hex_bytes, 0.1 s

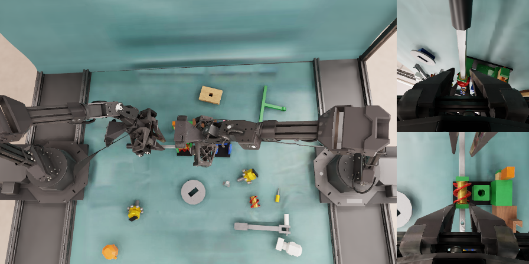R -35 976 239, -49 87 2, 4 1 100, 21. L -134 975 245, 53 80 -29, 4 32 95, 25. Camera 1039, -1 96 28, 100 1 0

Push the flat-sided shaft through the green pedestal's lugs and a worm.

800800800800800800FFF7FF8057ED7FF7FE7F39DC
